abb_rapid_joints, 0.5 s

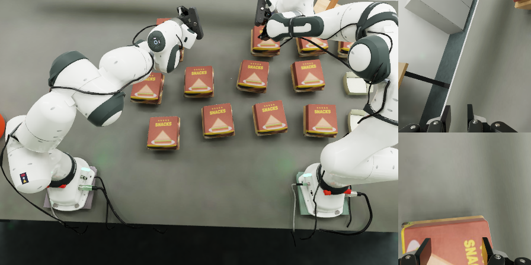R joints -5 33 23 -108 -5 157 -66, 676 -285 132, 26 25 -93, 96 -13 23, 64. L joints -68 43 28 -103 -36 195 64, 663 37 214, 76 -31 -57, -64 -31 -70, 24. Camera -222 -20 1242, 33 1 -94, 3 -100 0
T_ROB_R: MoveAbsJ [-5.4,32.6,23.0,-108.5,-4.8,157.2,-66.3], vmax, fine, tool0;
T_ROB_R: g_MoveTo 63.8;
T_ROB_L: MoveAbsJ [-68.2,43.4,28.4,-103.4,-36.2,194.8,64.0], vmax, fine, tool0;
T_ROB_L: g_MoveTo 23.6;

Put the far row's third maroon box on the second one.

T_ROB_R: MoveAbsJ [-15.5,30.5,26.3,-112.3,-1.9,155.9,-76.6], vmax, fine, tool0;
T_ROB_L: MoveAbsJ [-78.5,56.0,43.9,-91.8,-38.6,174.9,56.5], vmax, fine, tool0;
T_ROB_L: g_MoveTo 23.5;
